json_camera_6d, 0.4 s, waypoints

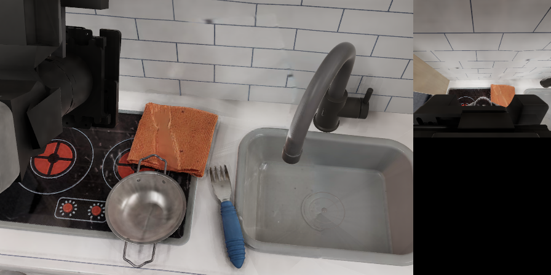R -135 -41 597, 10 -29 95, 99 10 -7, 40. Camera 586, 0 -56 -83
{"arm": {"position": [-0.135, -0.041, 0.597], "rotation": [0.075, -0.952, -0.295, 0.993, 0.100, -0.070], "gripper": 0.040}}

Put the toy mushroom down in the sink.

{"arm": {"position": [0.009, 0.049, 0.548], "rotation": [0.076, -0.971, -0.227, 0.995, 0.090, -0.053], "gripper": 0.000}}
